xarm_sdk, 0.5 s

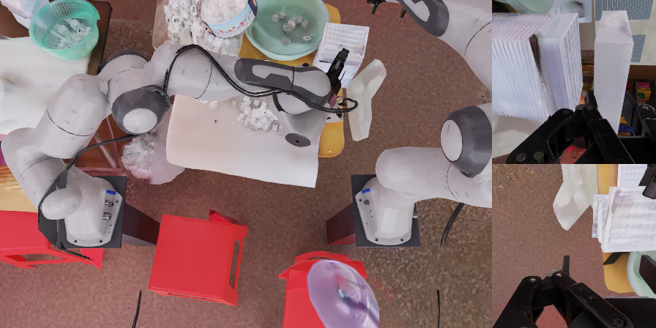R 448 -417 341, -1 0 -100, 17 99 0, 74. L 389 -319 217, 86 -46 -22, 18 -11 98, 31. Camera -246 -28 1251, 28 0 -96, -1 -100 0
right.set_servo_cartesian([447.9, -417.1, 341.3, -179.7, -0.3, 170.5])
right.set_gripper_position(719)
left.set_servo_cartesian([388.7, -318.9, 217.0, 102.4, -0.8, 61.8])
left.set_gripper_position(303)

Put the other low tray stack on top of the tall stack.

right.set_servo_cartesian([448.0, -417.0, 341.3, -179.8, -0.3, 170.5])
right.set_gripper_position(713)
left.set_servo_cartesian([386.3, -319.0, 191.5, 101.9, 0.5, 61.4])
left.set_gripper_position(0)
